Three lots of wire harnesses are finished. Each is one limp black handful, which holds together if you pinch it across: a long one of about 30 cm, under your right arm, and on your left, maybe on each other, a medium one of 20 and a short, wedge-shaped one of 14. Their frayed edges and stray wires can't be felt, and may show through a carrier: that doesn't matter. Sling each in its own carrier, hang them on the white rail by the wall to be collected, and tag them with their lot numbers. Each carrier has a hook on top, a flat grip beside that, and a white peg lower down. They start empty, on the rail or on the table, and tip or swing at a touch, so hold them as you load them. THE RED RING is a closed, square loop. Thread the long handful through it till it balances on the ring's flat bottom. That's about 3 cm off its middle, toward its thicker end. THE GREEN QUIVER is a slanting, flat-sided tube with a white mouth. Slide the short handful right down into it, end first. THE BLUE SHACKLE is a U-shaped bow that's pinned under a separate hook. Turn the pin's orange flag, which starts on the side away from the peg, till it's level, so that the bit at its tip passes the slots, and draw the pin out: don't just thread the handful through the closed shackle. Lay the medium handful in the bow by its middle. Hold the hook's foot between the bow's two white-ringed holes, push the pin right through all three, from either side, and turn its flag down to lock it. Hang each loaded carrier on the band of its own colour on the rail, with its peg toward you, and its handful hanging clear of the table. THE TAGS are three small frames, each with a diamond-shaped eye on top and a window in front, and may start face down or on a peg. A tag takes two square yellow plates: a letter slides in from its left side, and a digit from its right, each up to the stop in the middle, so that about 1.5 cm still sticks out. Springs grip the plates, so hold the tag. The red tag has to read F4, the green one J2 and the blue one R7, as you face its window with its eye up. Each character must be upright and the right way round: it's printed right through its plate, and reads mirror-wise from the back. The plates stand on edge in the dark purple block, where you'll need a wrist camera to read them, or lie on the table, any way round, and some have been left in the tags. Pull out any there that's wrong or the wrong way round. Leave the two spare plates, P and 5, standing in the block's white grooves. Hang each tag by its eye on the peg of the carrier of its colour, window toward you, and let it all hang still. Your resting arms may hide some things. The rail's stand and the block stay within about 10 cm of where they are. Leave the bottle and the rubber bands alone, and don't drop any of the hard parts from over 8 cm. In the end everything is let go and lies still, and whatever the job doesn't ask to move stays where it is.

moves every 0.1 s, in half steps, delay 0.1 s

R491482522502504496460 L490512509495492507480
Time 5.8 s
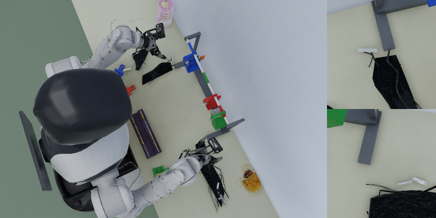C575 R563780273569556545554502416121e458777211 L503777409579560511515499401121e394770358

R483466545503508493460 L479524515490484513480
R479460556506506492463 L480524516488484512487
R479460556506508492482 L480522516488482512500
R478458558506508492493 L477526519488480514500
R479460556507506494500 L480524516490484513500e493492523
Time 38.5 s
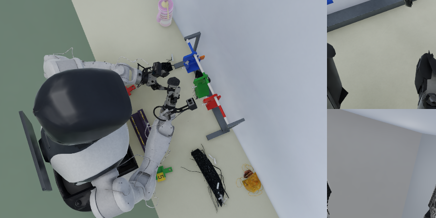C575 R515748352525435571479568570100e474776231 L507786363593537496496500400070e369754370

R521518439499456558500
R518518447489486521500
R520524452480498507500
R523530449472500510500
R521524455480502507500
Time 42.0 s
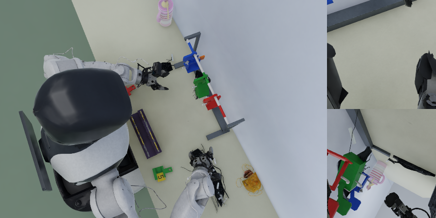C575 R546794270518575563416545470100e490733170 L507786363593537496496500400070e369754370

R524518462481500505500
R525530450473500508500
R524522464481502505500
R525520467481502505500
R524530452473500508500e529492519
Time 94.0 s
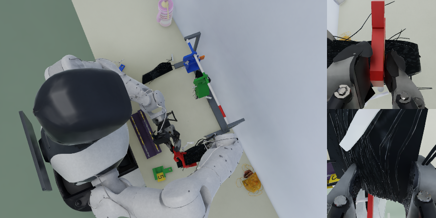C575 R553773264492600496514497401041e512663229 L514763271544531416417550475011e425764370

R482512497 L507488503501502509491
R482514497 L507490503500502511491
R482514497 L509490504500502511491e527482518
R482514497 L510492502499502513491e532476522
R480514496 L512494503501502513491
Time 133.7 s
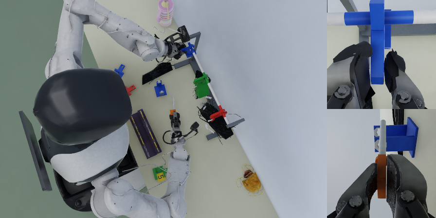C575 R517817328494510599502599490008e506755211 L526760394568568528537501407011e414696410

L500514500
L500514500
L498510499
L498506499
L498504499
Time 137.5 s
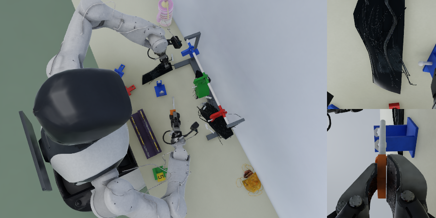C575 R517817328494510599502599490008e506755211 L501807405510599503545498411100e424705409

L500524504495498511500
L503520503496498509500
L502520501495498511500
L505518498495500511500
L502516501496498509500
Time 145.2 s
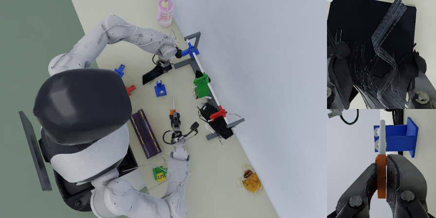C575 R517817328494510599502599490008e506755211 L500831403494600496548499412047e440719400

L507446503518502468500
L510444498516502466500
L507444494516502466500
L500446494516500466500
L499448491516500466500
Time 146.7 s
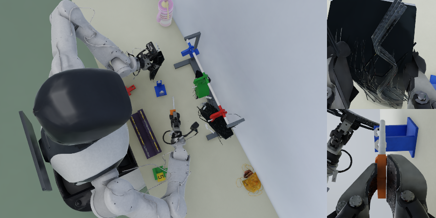C575 R517817328494510599502599490008e506755211 L492797399573557538547499412046e395711409

L466474468513502475500
L469480455510508482500
L469486444507512488500
L473488435504514491500
L476494427502516496500
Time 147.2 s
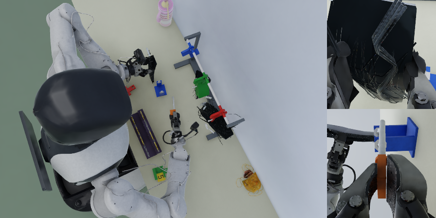C575 R517817328494510599502599490008e506755211 L484791388584538538541500409046e392714408

L485496448500512500500
L488494452498512499500
L487492447501512498500
L486494446500512500500
L494496467500508500500
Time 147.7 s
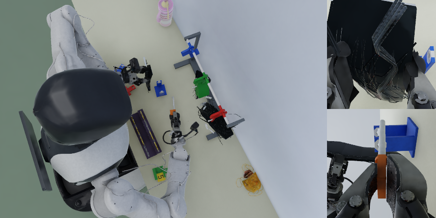C575 R517817328494510599502599490008e506755211 L480790374588538528530500405046e392716408

L495496476500506500500
L494494474501506498500
L494496472499506497500e493510497
L497496477e491508496
L496496483500504500500
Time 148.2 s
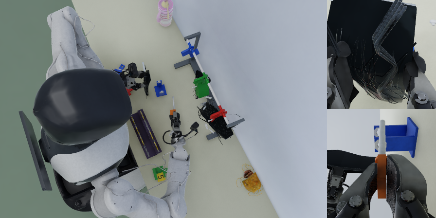C575 R517817328494510599502599490008e506755211 L478790368590538523525500403046e391717407

L497494481
L497492486501504498500
L498494484
L498496484501504498500
L500494489
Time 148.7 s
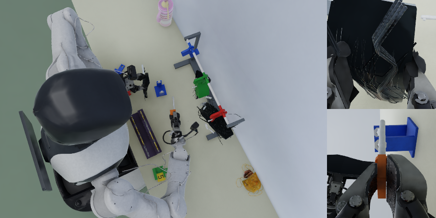C575 R517817328494510599502599490008e506755211 L477790364590538520522500402046e391718407

L502494496
L503494499
L503494499
L503494499
L502496501
L502496501
hold
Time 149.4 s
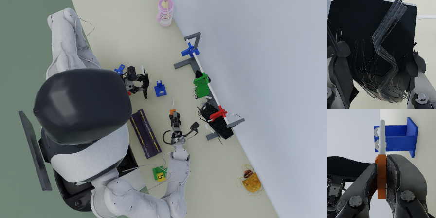C575 R517817328494510599502599490008e506755211 L477790363591537519521500402046e391719407

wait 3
L501514498
L502530496
L509538499498500504500
L517532501
L538518507497500507500
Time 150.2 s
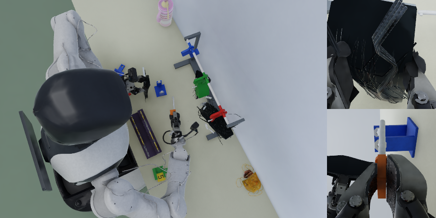C575 R517817328494510599502599490008e506755211 L478794363591538519521500402046e394721407

L554510512497500512500
L559506514496500516500
L560508512495500517500
L559510514494500524500
L559512514495500528500e531492504
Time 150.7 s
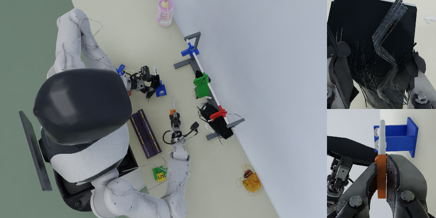C575 R517817328494510599502599490008e506755211 L490798365584552517521499402046e401721408

L557514513494500530500e535492504
L556516512493500532500
L547522511492500534500
L546522510493500532500
L539528510493500532500
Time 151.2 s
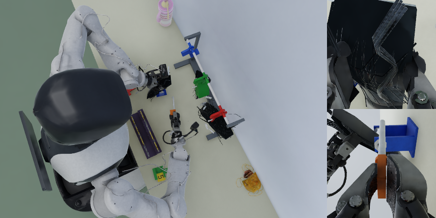C575 R517817328494510599502599490008e506755211 L502805368563577513521499402046e412718408

L537530511493500532500
L528534510492500534500
L523538507494500534500
L517542507494500534500
L511546505494500536500
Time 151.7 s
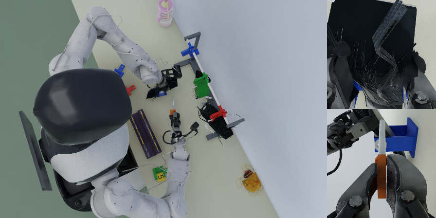C575 R517817328494510599502599490008e506755211 L508814369536593507521499402046e428717406

L505546504494498536500
L503542503493498532500e551520471
L502526505497500518500e527516483
L498524504496498516500
L494526500496498520500
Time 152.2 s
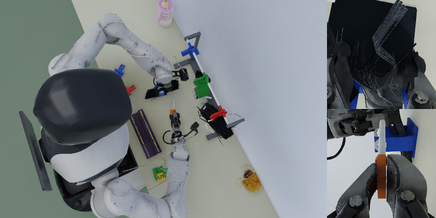C575 R517817328494510599502599490008e506755211 L509823369512599501521499402046e441719400

L494526500496500520500
L492518499497500512500
L491514501498498510500
L490516498496500514500
L490520498496500516500
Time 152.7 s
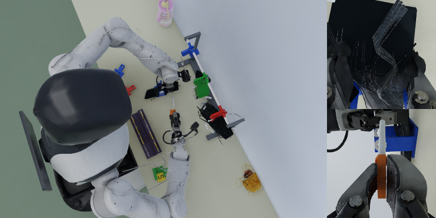C575 R517817328494510599502599490008e506755211 L509827369500600499521499402046e446721396

L489520500498498514500
L487520499498498514500
L490514498498500510500
L492508499498500506527
L492506499499500502527
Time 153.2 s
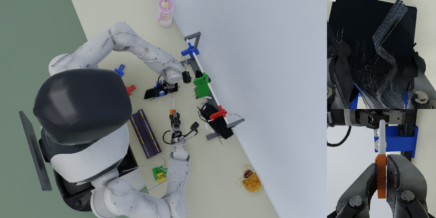C575 R517817328494510599502599490008e506755211 L508830369491600497522499402050e450722392

L493504497499500502518
L494504498
L494504500
L496502498
hold
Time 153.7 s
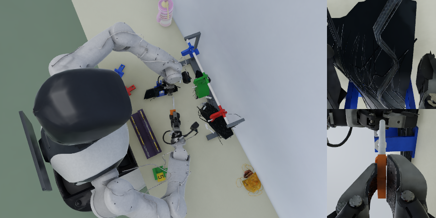C575 R517817328494510599502599490008e506755211 L507830369491600497522499402072e450722393

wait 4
L504476502
L510454502
L518440508504498491500
L520438508505496483500
L517438511507496473500
L516438513510496465500
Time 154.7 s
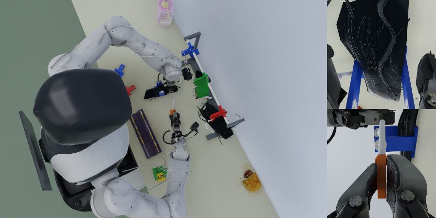C575 R517817328494510599502599490008e506755211 L509819370498600499523500403072e446717397

L512438512511498463500
L512438512511498463500
L512436514512496462500e434498529
L512434514512496462500e434502524
L508432512508496464500
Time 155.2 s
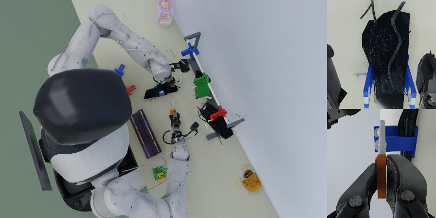C575 R517817328494510599502599490008e506755211 L513804375531594511527502404072e431713406

L510428517508496464500
L511422526511496463500
L508420527511496463500
L508414532511494463500
L508410534511494463500
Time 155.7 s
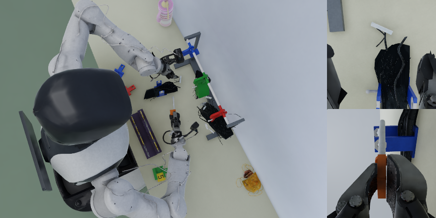C575 R517817328494510599502599490008e506755211 L516785381559578521531501405072e416711409

L509406536511496463500
L508406538513496464500e442498499
L508404538514494462500e446500499
L506406537511494463500
L502446522504496480500
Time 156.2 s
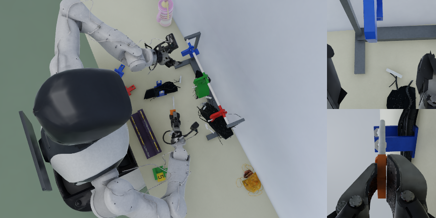C575 R517817328494510599502599490008e506755211 L519760390580551531536500407072e403709410

L499484508500500494500
hold
hold
L502496501
L502496501
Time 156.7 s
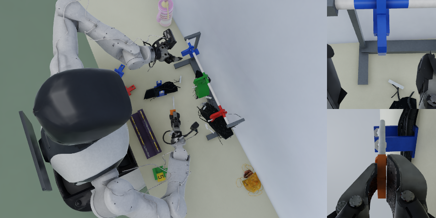C575 R517817328494510599502599490008e506755211 L519756392583546532536499407072e400709410

hold
L514518504502498501462
L527538509502498501462
L530542512500498500474
L529530514500498500493
L530522512
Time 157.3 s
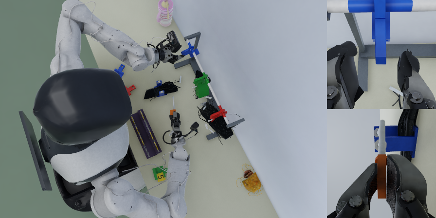C575 R517817328494510599502599490008e506755211 L524762394583545533537500407035e405712410

L530518512
L518512510
L505506504
hold
L500502500499500502466
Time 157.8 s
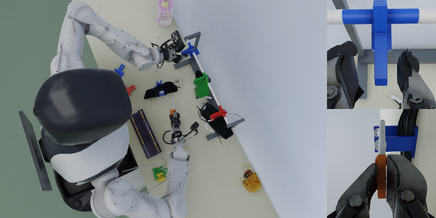C575 R517817328494510599502599490008e506755211 L529764396583545533538500407035e409714410

L500502500499500502466
L502500501500500500479
L502500501500500500491
L500500500500500500491
L500500500500500500491
L502494501
L502490501
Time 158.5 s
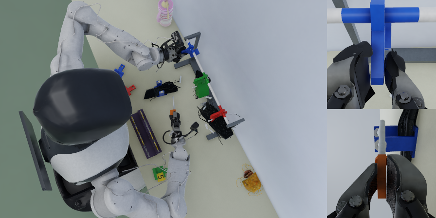C575 R517817328494510599502599490008e506755211 L529765395582546533538500407011e409714410

L502486501
L501484503
L497478501
L496472498
L496470498
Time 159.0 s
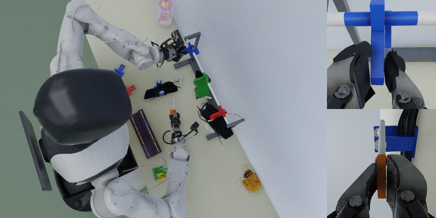C575 R517817328494510599502599490008e506755211 L528762395582547533537500407011e408713410

L494470498
L496480500
L500490500
L500494500
L500494500
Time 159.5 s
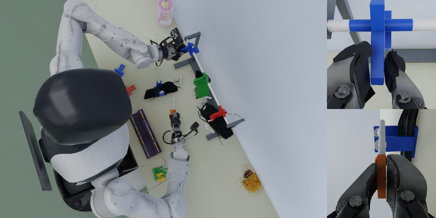C575 R517817328494510599502599490008e506755211 L527759395582546533537500407011e406711410

L500494500
L500496500
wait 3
L491498496
L480496492
L463510485
L450522479
L447532476500508504491
L452536476500514506491
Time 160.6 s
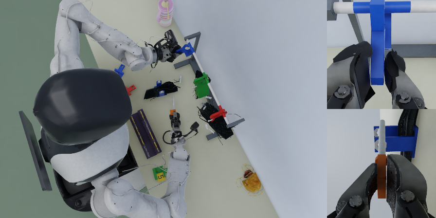C575 R517817328494510599502599490008e506755211 L520759392583544533537500407011e401710410

L464534483500524506491
L476534486501534507491
L476534494503534508491
L477534497503532508491
L477534497503532508491
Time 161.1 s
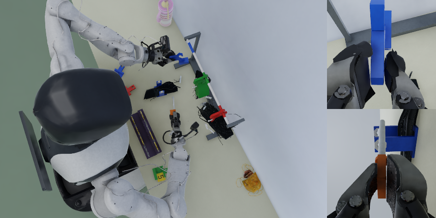C575 R517817328494510599502599490008e506755211 L513765387588547510510503401011e390705408

L477534497503534508491
L477536497502534510491
L479534498502532510491
L479532498503532508491
L480532496504534506491
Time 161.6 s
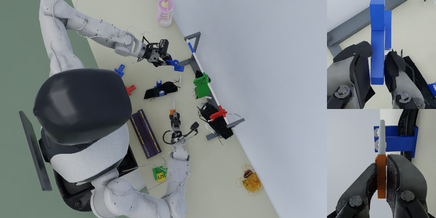C575 R517817328494510599502599490008e506755211 L508772384583553483476506403011e386703407

L480530496504534506491
L483530495503534508491
L483530495501534507491
L483528495502534505491
L483528495504534506491
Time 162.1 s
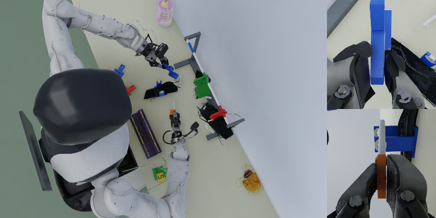C575 R517817328494510599502599490008e506755211 L502779381570558458445507417011e389705408

L483528493503534508491
L485528494501534507491
L485528494502534505491e533530503
L483528493502534505491e536530502
L482530490501534507491
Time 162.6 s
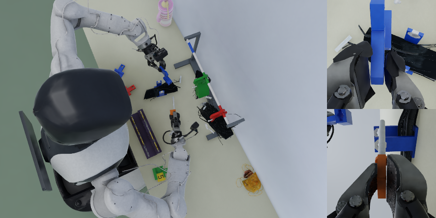C575 R517817328494510599502599490008e506755211 L497786379550562440421506440011e397709409

L483528493501532507491
L490520494502526505491
L493516497500520504491
L497510497499510502491
L496510498501508503491
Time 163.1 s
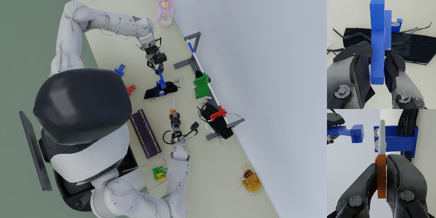C575 R517817328494510599502599490008e506755211 L494791378532565431408503461011e405714410

L491512496500514504491
L492514494500516504491
L493514497503516503491
L493510497501512503491
L496506498501506503491
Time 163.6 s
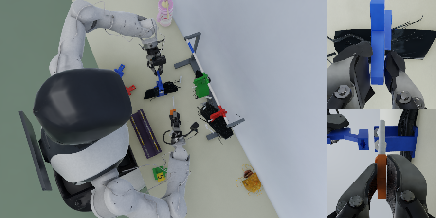C575 R517817328494510599502599490008e506755211 L492793377522566428404502473011e411712410

L497504501e509492499
hold
hold
hold
hold
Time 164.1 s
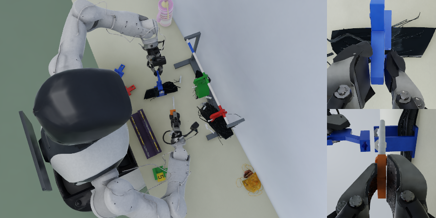C575 R517817328494510599502599490008e506755211 L491794377520567429403501475011e413711410

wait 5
R487500505502494501493 L503506503498496499491
R476502510504490502493 L503512508499494497491
R470504514504488502493 L500518506
R470506514504488502493 L497520501
R482504508504492502493 L498512499e515490500
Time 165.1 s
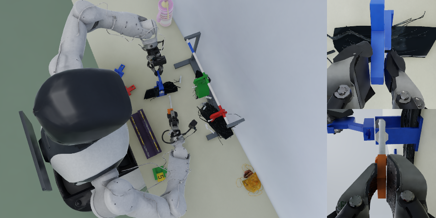C575 R512817330486508599502600492008e506756214 L492796378523566429404503472011e413712410

R484504506502494501493 L498512499e517486501
R482504506502492501493 L498512504
R479502509504492502493 L499512502
R490504504 L500506500
R490504502501496503493 L498506499
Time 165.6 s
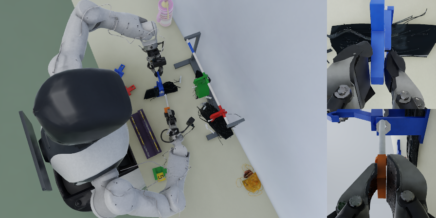C575 R508818332480505598502600495008e505757217 L492799378523566429404502472011e416711409

R488502504501494503493 L497510501e515490500
R486502507502494501493e486514507 L497512501e518488499
R484502506502494501493e484516506 L499510502
R491502505 L502504501
R497502503
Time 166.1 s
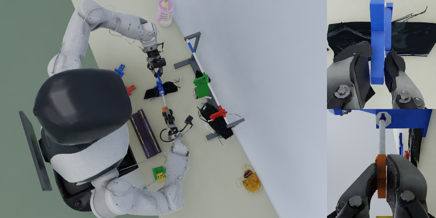C575 R505818334475503597501600497008e504759219 L492801378522566429404502472011e418710409

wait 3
R499500502
R498500506
R496500509
R495500513
R494500519
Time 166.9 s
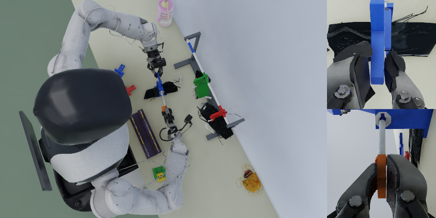C575 R505818335475503597500600497008e503760220 L492801378522566429404502472011e419710409

R494500524
R494500526
R494500526
R494500526
R493498527e487510521
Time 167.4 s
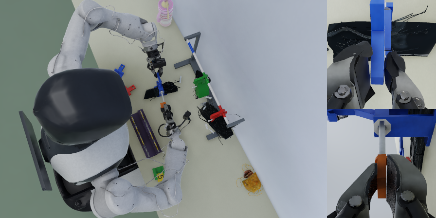C575 R503819341475503597500600497008e502761225 L492801378522566429404502472011e419710409

R495498528e487510521
R494500526
R494500526
R494500526
R494500526
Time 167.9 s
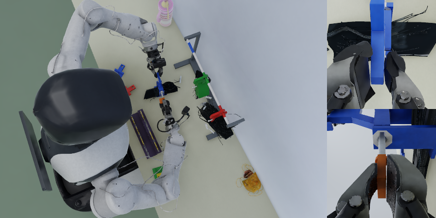C575 R501819347475503597500600497008e500763230 L492801378522566429404502472011e419710409

R494500526
R494498524
R496498520
R497500518
R496500516
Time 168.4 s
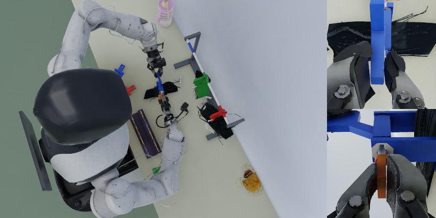C575 R500819353475503597500600497008e499763235 L492801378522566429404502472011e419710409

R496498514
R496498514
R496498514
R498500510
R498500506
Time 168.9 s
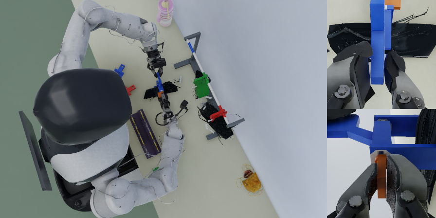C575 R499818356475503597500600497008e498763238 L492801378522566429404502472011e419710409

R498500504
R498500504
R498500504
R498500504
R498500504
R498500504
R498500504
R498500504
R498500504
R498500504
R497500503
R497500503511498457493
R498500504523498414493
R497500503526498402493
R497500503526498400493
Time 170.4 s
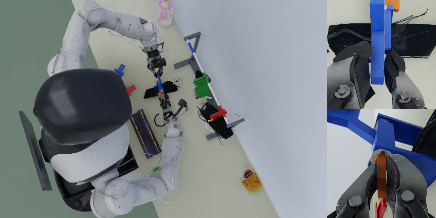C575 R501818357476502597539592507008e500762239 L492801378522567429404502472011e419710409

R497498501529498395493
R497498501531498389493
R496498500531498385493
R496498500530496387493
R496498500517496440493
